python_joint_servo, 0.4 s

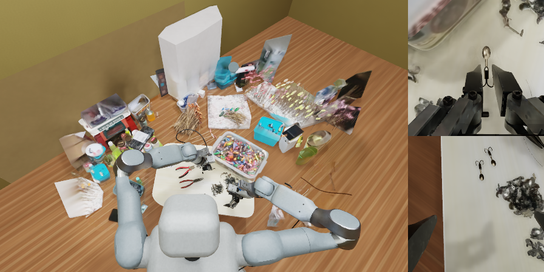R joints 30 8 -90 121 44 -21 -34, 329 -164 96, 13 58 -81, 98 -21 0, 101. L joints -30 -75 94 -74 -79 26 23, 536 -96 46, 9 -45 -89, -98 -18 -1, 12. Camera -122 -34 1370, 57 -1 -82, -2 -100 0
right.servo_j([0.518, 0.146, -1.567, 2.110, 0.773, -0.363, -0.601])
right.gripper.move(0.101)
left.servo_j([-0.531, -1.314, 1.648, -1.293, -1.372, 0.462, 0.399])
left.gripper.move(0.012)

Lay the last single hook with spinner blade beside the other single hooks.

left.servo_j([-0.537, -1.281, 1.647, -1.352, -1.372, 0.462, 0.373])
left.gripper.move(0.000)
